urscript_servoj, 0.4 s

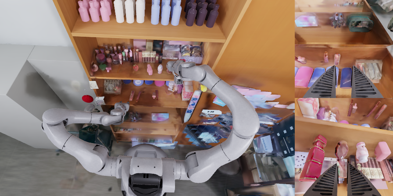R joints 87 -41 -136 -102 -22 34 37, 649 -132 461, 75 14 -65, -19 98 -1, 24. L joints -58 64 153 -146 61 12 -61, 527 194 123, 71 0 -70, 0 100 0, 44. Camera -119 4 1270, 52 1 -85, 4 -100 2
servoj([1.5261, -0.7082, -2.3778, -1.7793, -0.3817, 0.5963, 0.6454]) # right
rq_move(204) # right
servoj([-1.0071, 1.1136, 2.6768, -2.5486, 1.0603, 0.2041, -1.0608]) # left
rq_move(162) # left

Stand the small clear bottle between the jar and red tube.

servoj([1.5216, -0.7077, -2.3830, -1.7864, -0.3860, 0.5879, 0.6444]) # right
rq_move(215) # right
rq_move(160) # left
